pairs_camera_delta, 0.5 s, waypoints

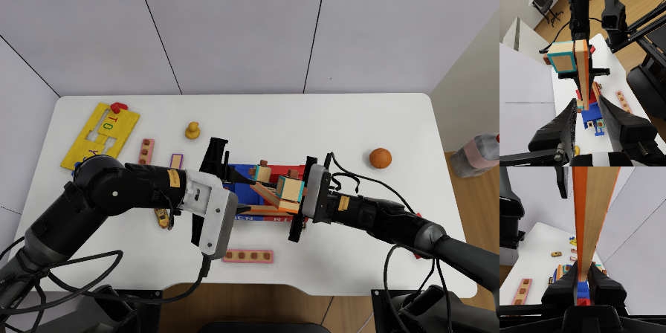R 36 47 633, -93 -22 31, 21 -98 -6, 15. L -9 46 532, 74 12 67, -19 98 4, 39. Camera 854, -4 -40 -92

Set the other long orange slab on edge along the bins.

R: position x=+0 y=+1 z=+2 rotation rx=-0.5 ry=+0.2 rz=+0.1 grip=-15 | L: position x=+1 y=-1 z=+1 rotation rx=-0.1 ry=+0.0 rz=-0.8 grip=-1
